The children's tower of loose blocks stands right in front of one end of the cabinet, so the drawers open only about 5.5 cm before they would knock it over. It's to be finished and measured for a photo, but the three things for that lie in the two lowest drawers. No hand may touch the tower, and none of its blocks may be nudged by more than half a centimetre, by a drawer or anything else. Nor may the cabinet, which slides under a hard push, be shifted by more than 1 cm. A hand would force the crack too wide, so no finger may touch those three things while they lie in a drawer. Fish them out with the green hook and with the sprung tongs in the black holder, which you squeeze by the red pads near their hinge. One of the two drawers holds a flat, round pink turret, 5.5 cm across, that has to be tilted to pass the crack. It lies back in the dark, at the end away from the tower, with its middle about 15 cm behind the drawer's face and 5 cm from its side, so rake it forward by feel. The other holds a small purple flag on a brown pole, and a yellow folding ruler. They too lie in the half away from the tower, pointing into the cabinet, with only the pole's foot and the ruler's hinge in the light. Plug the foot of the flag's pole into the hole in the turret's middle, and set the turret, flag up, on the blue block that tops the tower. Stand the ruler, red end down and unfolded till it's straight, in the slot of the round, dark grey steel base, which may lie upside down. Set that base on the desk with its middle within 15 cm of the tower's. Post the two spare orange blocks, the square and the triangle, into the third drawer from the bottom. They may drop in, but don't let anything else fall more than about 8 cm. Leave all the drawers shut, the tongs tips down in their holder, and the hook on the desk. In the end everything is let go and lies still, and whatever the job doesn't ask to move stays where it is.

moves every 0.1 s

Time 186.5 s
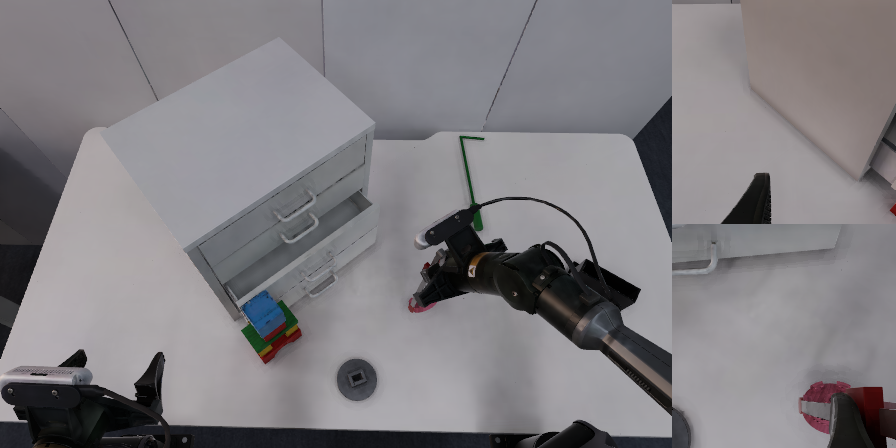C561 R542676328473587541583500555036 L430651287504551586600499496099

R501531506
R500527506
R500523506
R501522505
R502519503
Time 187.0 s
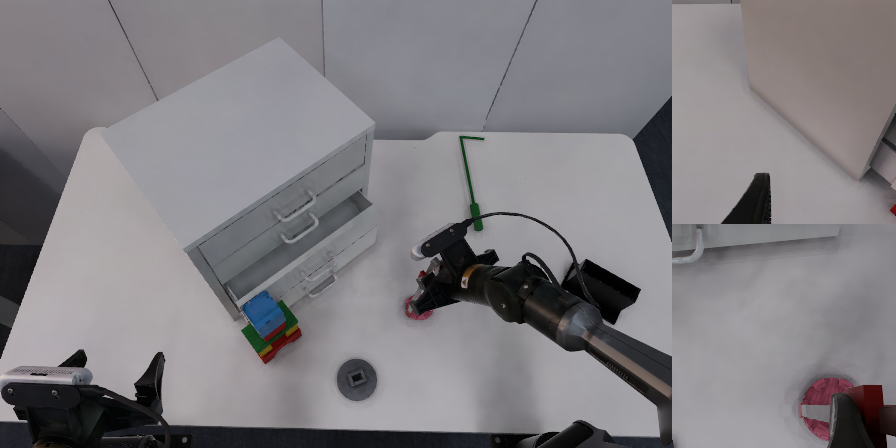C561 R542685328473586543584499555036 L430651287504551586600499496099

R502512503
R501505504
R501504504
R501504503500502500514
R501504503
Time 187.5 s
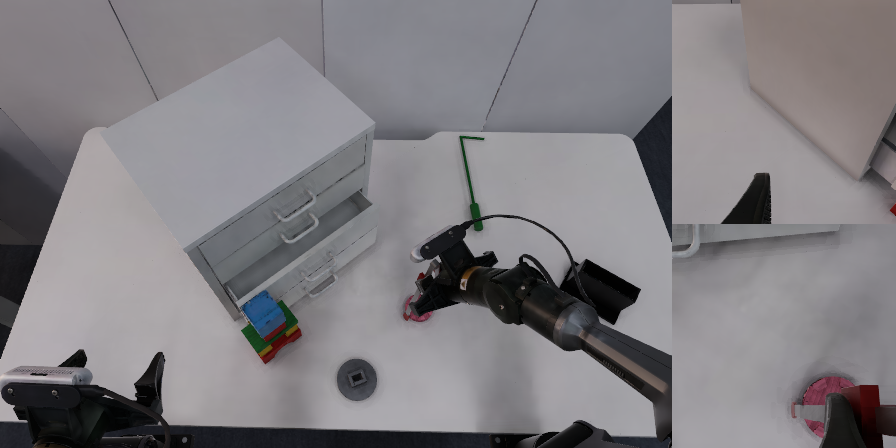C561 R542686329473586543584499554044 L430651287504551586600499496099

R501504503500502500496
R501504502500500500488
R500504502500500500494
R500505501
R501505501
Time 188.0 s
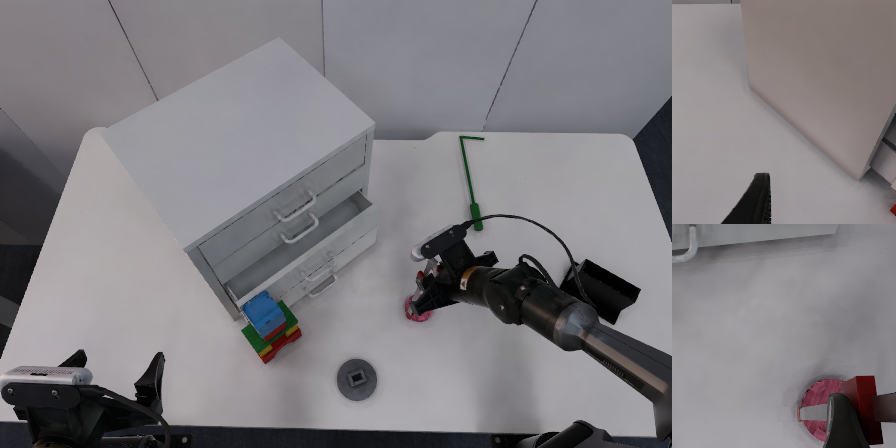C561 R542686329473586544584499554038 L430651287504551586600499496099

R501505501
R501505501
R501505501
R501505501
R501505501
